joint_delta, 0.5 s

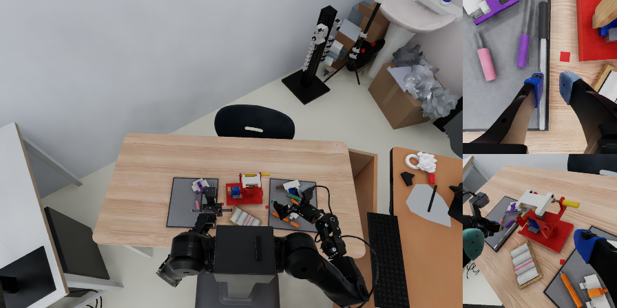R joints -31 49 16 113 65 32 -22, 245 -157 247, 64 68 -36, 58 -74 -36, 94. L joints 5 -22 27 101 -25 30 44, 257 120 69, 53 -7 -84, 0 -100 8, 17. Camera -111 17 1246, 47 2 -88, 2 -100 -2

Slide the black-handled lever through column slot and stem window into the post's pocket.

R500500500500500500500501 L493544489444572478506499
